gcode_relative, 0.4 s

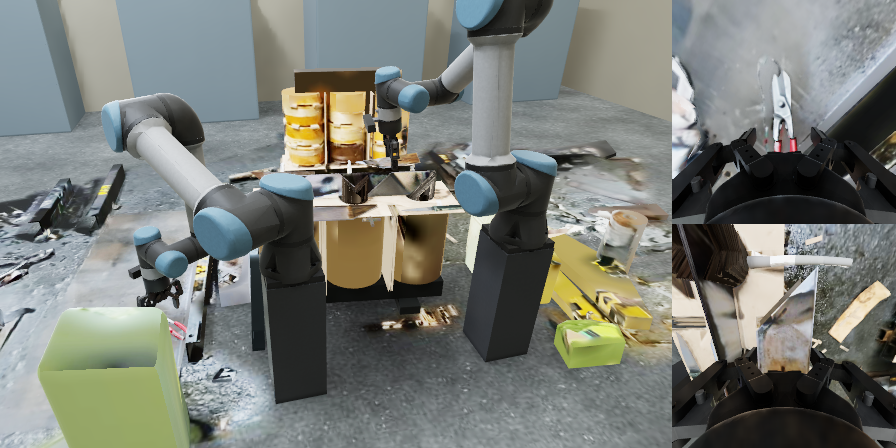R 428 -101 83, 8 -14 -99, 99 -13 10, 80. L 335 681 -329, 0 0 -100, 59 -81 0, 85. Camera -962 444 653, 85 -22 -48, -25 -97 0

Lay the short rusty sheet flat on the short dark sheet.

T1 G91 G1 X0.2 Y-0.6 Z-20.6 A0.0 B0.0 C0.0 S69.9
T2 G91 G1 X0.0 Y0.0 Z0.0 A0.0 B0.0 C0.0 S85.0
